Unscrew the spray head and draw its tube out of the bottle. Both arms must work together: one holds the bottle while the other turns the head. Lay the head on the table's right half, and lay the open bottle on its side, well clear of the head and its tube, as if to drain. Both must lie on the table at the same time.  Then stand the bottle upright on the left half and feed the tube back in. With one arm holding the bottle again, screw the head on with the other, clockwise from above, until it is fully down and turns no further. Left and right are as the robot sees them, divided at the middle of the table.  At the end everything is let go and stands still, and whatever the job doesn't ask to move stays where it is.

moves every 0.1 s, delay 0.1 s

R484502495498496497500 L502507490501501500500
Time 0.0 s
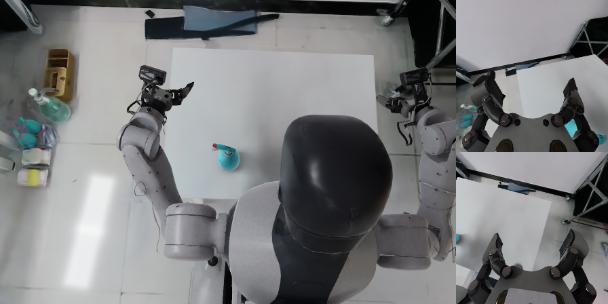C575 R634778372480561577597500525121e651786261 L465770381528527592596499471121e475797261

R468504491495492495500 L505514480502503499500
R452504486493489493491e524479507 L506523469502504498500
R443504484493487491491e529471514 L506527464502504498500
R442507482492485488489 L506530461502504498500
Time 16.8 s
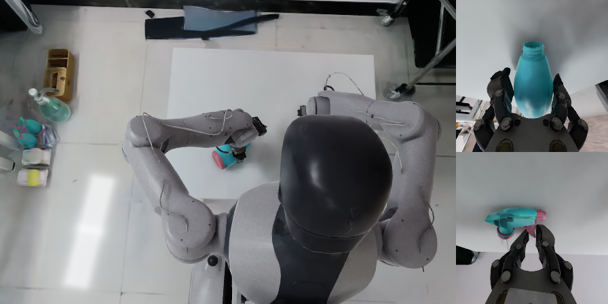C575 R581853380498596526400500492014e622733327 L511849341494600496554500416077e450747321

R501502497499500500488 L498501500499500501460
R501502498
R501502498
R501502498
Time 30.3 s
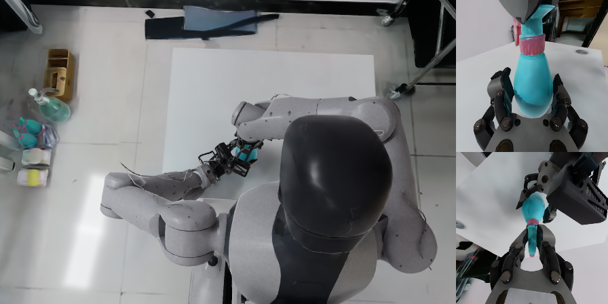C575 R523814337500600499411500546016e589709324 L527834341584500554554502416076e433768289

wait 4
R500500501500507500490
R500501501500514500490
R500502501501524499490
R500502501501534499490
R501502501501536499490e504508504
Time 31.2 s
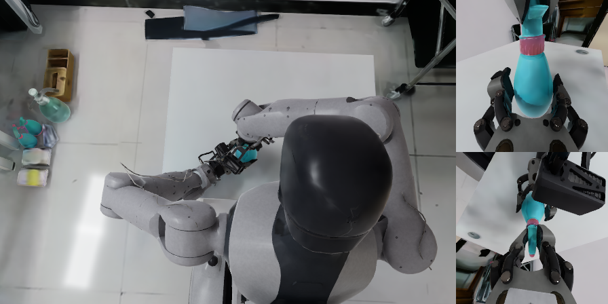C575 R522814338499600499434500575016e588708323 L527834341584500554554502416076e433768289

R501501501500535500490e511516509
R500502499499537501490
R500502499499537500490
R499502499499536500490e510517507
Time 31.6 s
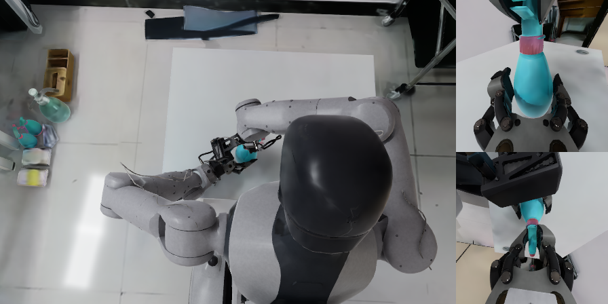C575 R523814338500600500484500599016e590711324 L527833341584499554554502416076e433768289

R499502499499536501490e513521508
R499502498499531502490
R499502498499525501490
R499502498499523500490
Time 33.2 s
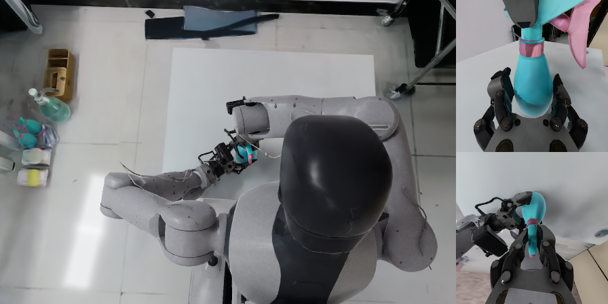C575 R523815338498600499599502513016e592715326 L526834341584500554554502416076e433768289

R502499501501529498490e484477489
R502500500501523498490e486483491
R502502500501516498490
R501504500501513499490
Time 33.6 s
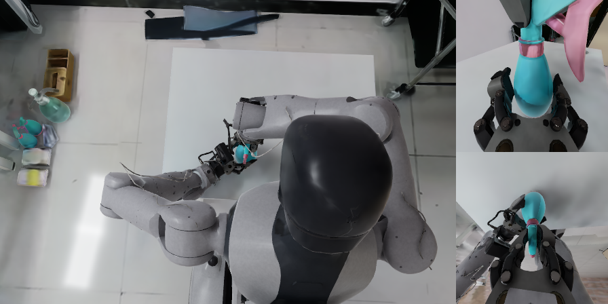C575 R523814338500600500598500480016e587708323 L526834341584500554554502416076e433768289

R500500500500500500490
R500500500500500500490
R500501499500504500490
hold
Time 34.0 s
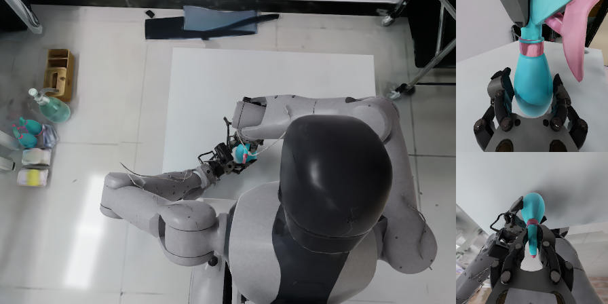C575 R523814338500600500597500475016e587707322 L526834341584500554554502416076e433768289

hold
hold
R499501499500500500530 L501500500500500500529
R499501499500500500530 L501500500500500500529
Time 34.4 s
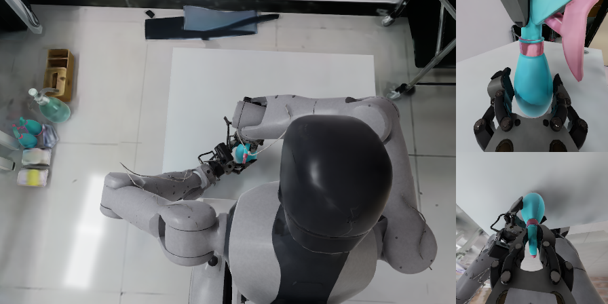C575 R523815338500600500597500475022e587707322 L526834341584500554554502416080e433768289

R499500499500500500523 L501499500500500500524
R498500498499500501506 L501497502500500499507
R498500499 L501497502
L501497501
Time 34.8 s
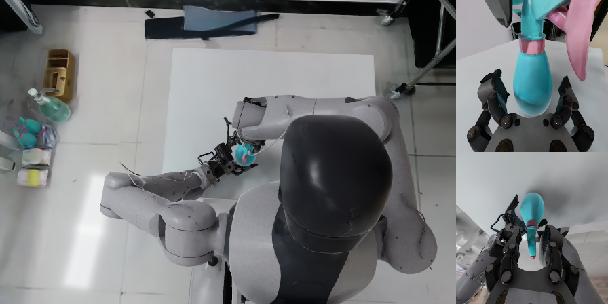C575 R523815338500600500597500475045e586707322 L526834340584501554554501416104e433768288

L501498501
R500489501500500500509 L493498496501500500506
R500479501500500500509 L486498491501500500506
R503470500500500500519 L475498485499500501511
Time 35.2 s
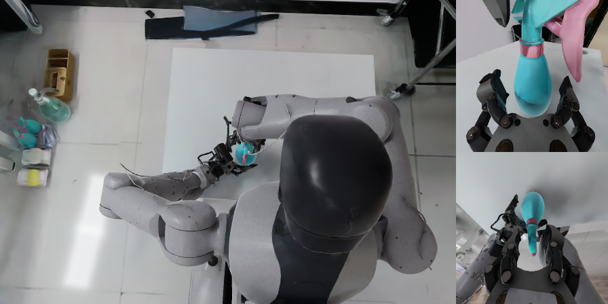C575 R523811338500600500597500475053e587704321 L524833339584499554554502416109e431766287

R506465499500500500515e503467485 L471497481499500500508
R516465500501500500522e509461482 L468492479499500500507
R527467503502500499516 L468487477
R537469500500501500522 L466481478
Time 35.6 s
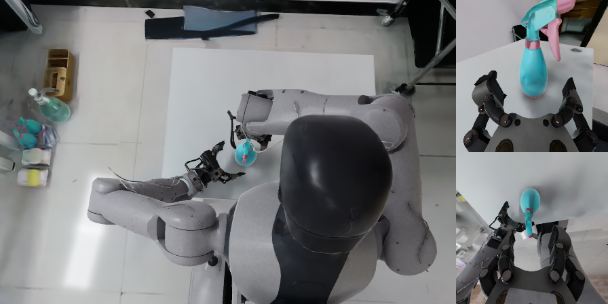C575 R529798337500600500597500475080e592692316 L512829331584499554554502416118e425759282

R541469500500501500515e533466481 L466479478
R533476500500500500514e521469478 L473483482
R525482503502500499507 L480489487
R514491501 L490495493
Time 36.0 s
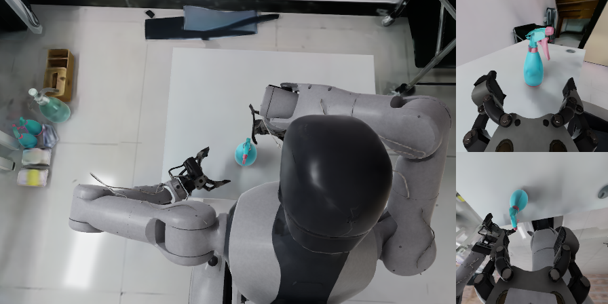C575 R542788337500600500597500475099e601683311 L501822325584499554554502416118e419750277

R505497500 L496499497
R502500499 L500500498
hold
L499501498
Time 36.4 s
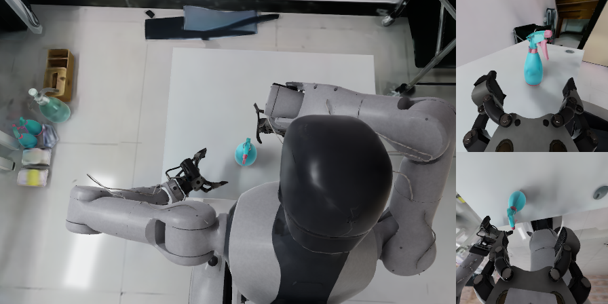C575 R543787338500600500597500475100e603681309 L500821324584500554554502416118e419749277

L499501498
hold
hold
hold
hold
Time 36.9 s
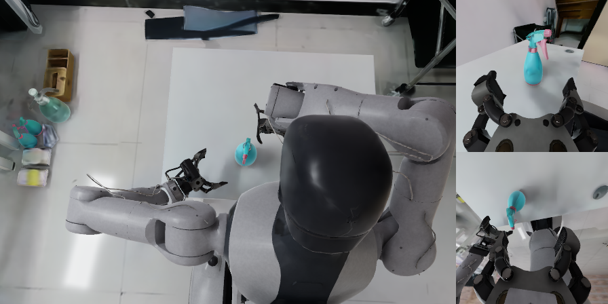C575 R543787337500600500597500475100e603681309 L500821324584500554554502416118e419749276

hold
hold
hold
hold
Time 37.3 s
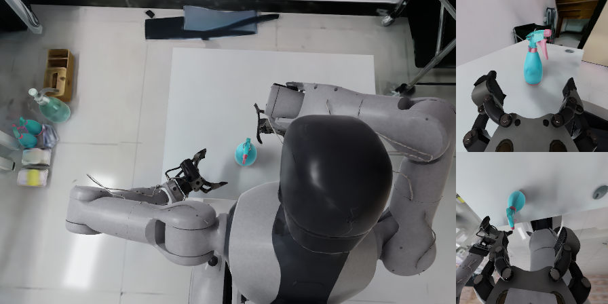C575 R543787337500600500597500475100e603681309 L500821324584500554554501416118e418749276

hold
hold
hold
hold
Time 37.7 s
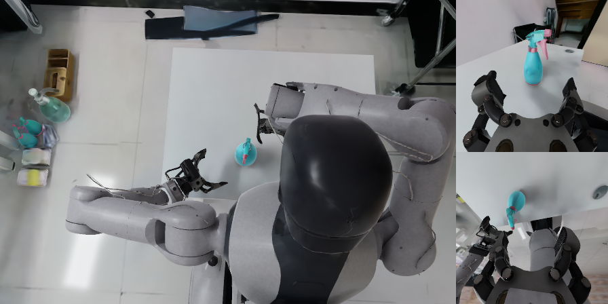C575 R543787337500600500597500475100e603681309 L500821324584500554554501416118e418749276

done
